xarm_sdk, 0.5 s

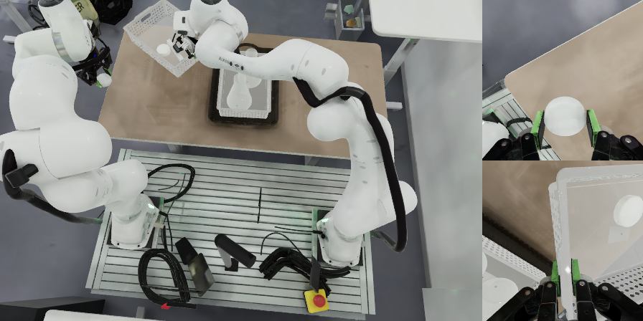R 540 211 203, 20 27 -94, 57 75 33, 12. L 415 535 174, 0 1 -100, 90 -44 0, 51. Camera -240 -9 1137, 37 1 -93, 8 -100 2
right.set_servo_cartesian([540.2, 210.8, 202.9, 160.5, -0.4, 143.0])
right.set_gripper_position(128)
left.set_servo_cartesian([414.7, 535.4, 174.2, -179.9, -0.3, 63.9])
left.set_gripper_position(532)

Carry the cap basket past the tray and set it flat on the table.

right.set_servo_cartesian([535.3, 254.2, 141.5, 160.1, 0.0, 143.7])
right.set_gripper_position(2)
left.set_servo_cartesian([452.1, 524.8, 167.6, -179.8, -0.3, 65.2])
left.set_gripper_position(112)
